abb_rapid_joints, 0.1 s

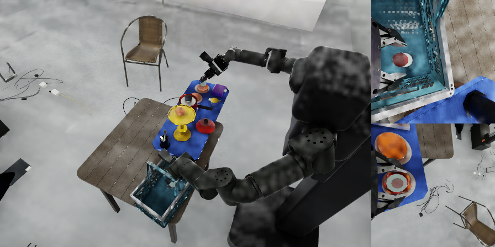R joints -51 -47 44 -58 -81 52 -23, 616 -458 219, 56 -12 -82, -21 -98 0, 48. L joints -64 41 -92 -70 91 46 14, 524 248 82, 29 -12 -95, -37 -93 0, 63. Camera 228 750 1192, 26 -60 -75, -92 -39 0
T_ROB_R: MoveAbsJ [-51.4,-47.4,43.8,-58.5,-80.5,51.9,-22.7], vmax, fine, tool0;
T_ROB_R: g_MoveTo 47.7;
T_ROB_L: MoveAbsJ [-63.6,40.7,-92.2,-69.9,91.1,45.7,14.0], vmax, fine, tool0;
T_ROB_L: g_MoveTo 63.3;

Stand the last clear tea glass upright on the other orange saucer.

T_ROB_R: MoveAbsJ [-51.2,-47.1,44.0,-58.0,-80.2,51.2,-22.3], vmax, fine, tool0;
T_ROB_R: g_MoveTo 2.9;
T_ROB_L: MoveAbsJ [-63.0,40.1,-92.4,-68.9,90.5,45.0,13.3], vmax, fine, tool0;
T_ROB_L: g_MoveTo 61.6;
